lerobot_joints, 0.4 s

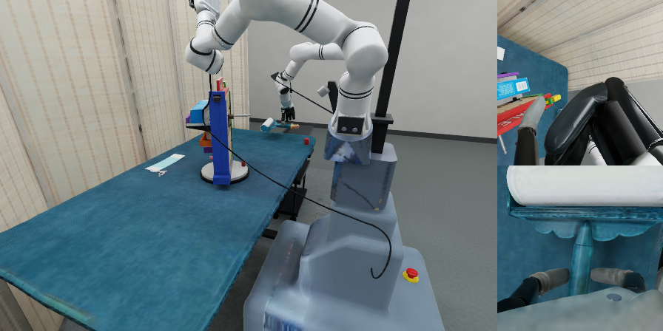R joints 69 -78 -37 -49 112 37 -70, 374 -591 82, 19 17 -97, 12 -98 -15, 24, tips -2 95 120, -15 116 149, -15 87 76, -34 79 72, -51 80 66. L joints -76 -53 -4 -77 79 85 5, 509 47 583, 55 -72 -41, -3 -51 86, 88, tips 6 71 142, 17 149 151, 21 87 84, 37 78 73, 54 80 67. Camera 1 906 486, 34 -85 -40, -93 -37 -1
{"right_j1.pos": 68.7, "right_j2.pos": -78.0, "right_j3.pos": -36.9, "right_j4.pos": -48.8, "right_j5.pos": 111.6, "right_j6.pos": 37.5, "right_j7.pos": -70.3, "right_grip.pos": 23, "right_thumb_x.pos": -2.2, "right_thumb_y.pos": 95.4, "right_thumb_z.pos": 120.5, "right_index_x.pos": -14.6, "right_index_y.pos": 116.4, "right_index_z.pos": 149.4, "right_middle_x.pos": -15.4, "right_middle_y.pos": 86.8, "right_middle_z.pos": 76.4, "right_ring_x.pos": -34.2, "right_ring_y.pos": 78.7, "right_ring_z.pos": 72.5, "right_little_x.pos": -51.4, "right_little_y.pos": 80.2, "right_little_z.pos": 66.2, "left_j1.pos": -76.2, "left_j2.pos": -53.3, "left_j3.pos": -4.4, "left_j4.pos": -77.1, "left_j5.pos": 79.3, "left_j6.pos": 84.7, "left_j7.pos": 4.7, "left_grip.pos": 85, "left_thumb_x.pos": 5.7, "left_thumb_y.pos": 70.7, "left_thumb_z.pos": 142.4, "left_index_x.pos": 17.2, "left_index_y.pos": 149.4, "left_index_z.pos": 150.7, "left_middle_x.pos": 21.2, "left_middle_y.pos": 86.7, "left_middle_z.pos": 83.7, "left_ring_x.pos": 37.0, "left_ring_y.pos": 77.6, "left_ring_z.pos": 72.6, "left_little_x.pos": 54.4, "left_little_y.pos": 80.3, "left_little_z.pos": 67.3}

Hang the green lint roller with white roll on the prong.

{"right_j1.pos": 75.2, "right_j2.pos": -71.9, "right_j3.pos": -41.2, "right_j4.pos": -58.8, "right_j5.pos": 100.8, "right_j6.pos": 34.9, "right_j7.pos": -75.9, "right_grip.pos": 0, "right_thumb_x.pos": -2.2, "right_thumb_y.pos": 95.4, "right_thumb_z.pos": 120.6, "right_index_x.pos": -14.6, "right_index_y.pos": 116.5, "right_index_z.pos": 149.4, "right_middle_x.pos": -15.4, "right_middle_y.pos": 86.8, "right_middle_z.pos": 76.4, "right_ring_x.pos": -34.2, "right_ring_y.pos": 78.7, "right_ring_z.pos": 72.5, "right_little_x.pos": -51.4, "right_little_y.pos": 80.2, "right_little_z.pos": 66.2, "left_j1.pos": -76.2, "left_j2.pos": -53.3, "left_j3.pos": -4.4, "left_j4.pos": -77.1, "left_j5.pos": 79.3, "left_j6.pos": 84.7, "left_j7.pos": 4.7, "left_grip.pos": 85, "left_thumb_x.pos": 5.7, "left_thumb_y.pos": 70.9, "left_thumb_z.pos": 142.3, "left_index_x.pos": 17.4, "left_index_y.pos": 148.6, "left_index_z.pos": 150.8, "left_middle_x.pos": 21.2, "left_middle_y.pos": 86.7, "left_middle_z.pos": 83.7, "left_ring_x.pos": 37.0, "left_ring_y.pos": 77.7, "left_ring_z.pos": 72.5, "left_little_x.pos": 54.3, "left_little_y.pos": 80.3, "left_little_z.pos": 67.3}
